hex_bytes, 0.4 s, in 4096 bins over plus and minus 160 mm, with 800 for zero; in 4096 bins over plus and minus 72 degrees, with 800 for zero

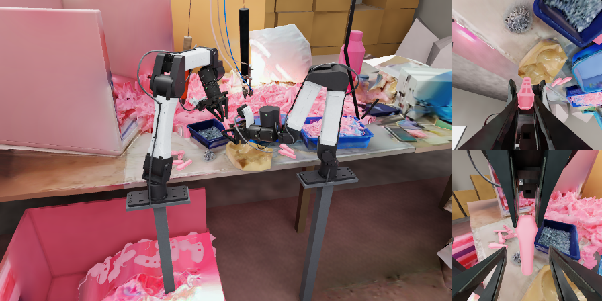R 13 589 1181, -87 14 48, 48 0 87, 64. L -10 545 1195, 36 90 -27, 50 5 86, 25. Camera 727, 0 50 87, 100 0 0

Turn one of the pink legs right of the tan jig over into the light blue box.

80380C8028008008005867F680B7F77FC80180AFFF
